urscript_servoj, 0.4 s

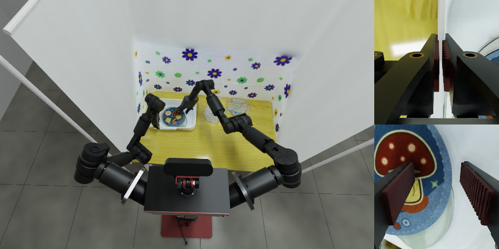R joints -25 101 108 -33 9 81 4, 568 51 25, 3 28 -96, 32 -91 -26, 49. L joints 36 112 -92 -87 2 132 -127, 421 224 60, 0 0 -100, 100 -2 0, 3. Camera -183 3 1285, 46 1 -89, 3 -100 0
servoj([-0.4417, 1.7552, 1.8902, -0.5712, 0.1522, 1.4120, 0.0650]) # right
rq_move(108) # right
servoj([0.6223, 1.9580, -1.6018, -1.5149, 0.0367, 2.3075, -2.2105]) # left
rq_move(246) # left

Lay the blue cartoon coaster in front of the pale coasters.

servoj([-0.4288, 1.7326, 1.8169, -0.5457, 0.2305, 1.3983, 0.0896]) # right
rq_move(102) # right
servoj([0.6224, 1.9580, -1.6024, -1.5147, 0.0382, 2.3074, -2.2099]) # left
rq_move(255) # left
